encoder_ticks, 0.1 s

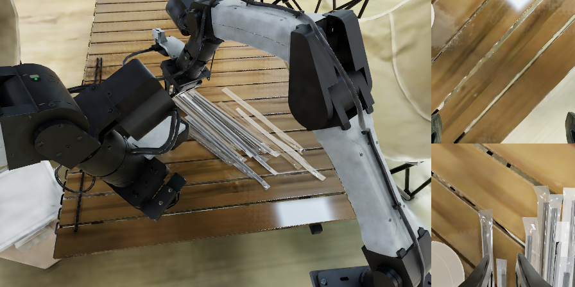R joints 32 142 126 -54 -17 -3, 452 25 48, 12 42 -90, 62 -74 -26, 21. L joints -58 78 59 -50 -5 -14, 170 61 123, 25 -25 -94, -69 -72 1, 97. Camera -81 2 551, 59 -10 -80, -10 -99 5
2407,3663,3482,1434,1853,2015,21,1383,2935,2717,1475,1995,1888,97

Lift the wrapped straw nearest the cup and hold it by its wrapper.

2412,3675,3480,1452,1835,2028,20,1383,2923,2708,1467,1985,1891,98
